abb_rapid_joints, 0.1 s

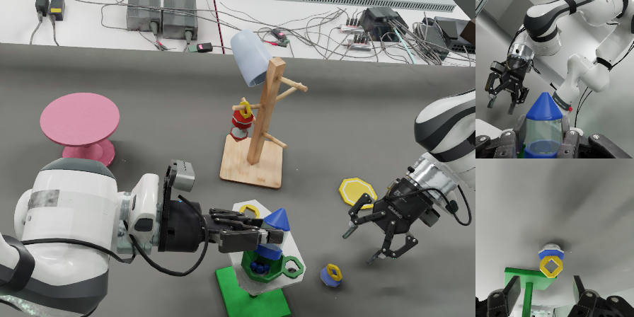R joints 65 4 -31 -156 76 131 29, 220 -206 86, -37 61 -70, -86 -51 0, 62. L joints -33 -8 -20 -163 -137 111 118, 170 31 263, -7 -99 -8, -73 -1 69, 40. Camera -116 197 787, 63 -19 -75, -13 -98 14
T_ROB_R: MoveAbsJ [64.5,4.2,-30.7,-156.3,75.5,131.2,28.7], vmax, fine, tool0;
T_ROB_R: g_MoveTo 61.8;
T_ROB_L: MoveAbsJ [-32.6,-8.3,-20.4,-162.7,-136.7,111.4,118.2], vmax, fine, tool0;
T_ROB_L: g_MoveTo 40.5;

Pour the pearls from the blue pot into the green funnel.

T_ROB_R: g_MoveTo 61.9;
T_ROB_L: MoveAbsJ [-33.0,-9.8,-20.5,-159.2,-130.8,119.3,99.7], vmax, fine, tool0;
T_ROB_L: g_MoveTo 0.8;
